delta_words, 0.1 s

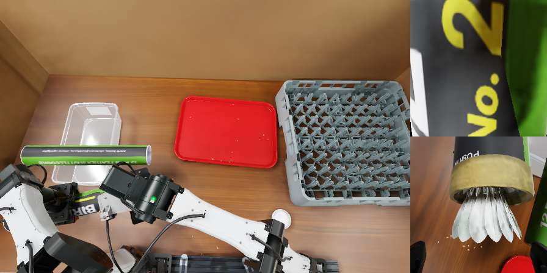R -183 672 119, -39 90 18, -27 -30 91, 83. L -392 757 97, 7 100 -1, -16 2 99, 68. Camera 891, 1 91 41, 100 -1 0

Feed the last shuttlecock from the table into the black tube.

R right 8 up 18 away 4 tipleft 2 open 1 L close 41
